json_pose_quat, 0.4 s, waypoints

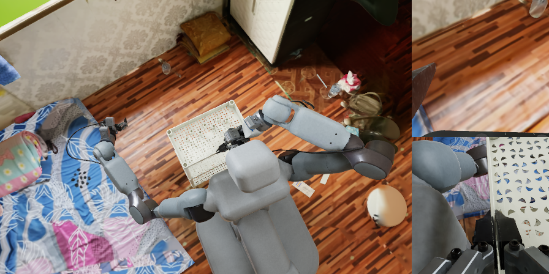R 155 69 830, -5 78 -63, 100 6 -1, 3. L 661 456 378, 75 -30 -59, -37 -93 -1, 101. Camera -99 204 2017, 27 -10 -96, -39 -92 -2
{"right": {"position": [0.155, 0.069, 0.830], "rotation": [0.316, -0.621, -0.655, -0.292], "gripper": 0.003}, "left": {"position": [0.661, 0.456, 0.378], "rotation": [0.082, 0.873, -0.172, 0.448], "gripper": 0.101}}

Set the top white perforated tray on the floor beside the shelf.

{"right": {"position": [0.155, 0.069, 0.849], "rotation": [0.315, -0.619, -0.656, -0.295], "gripper": 0.000}}
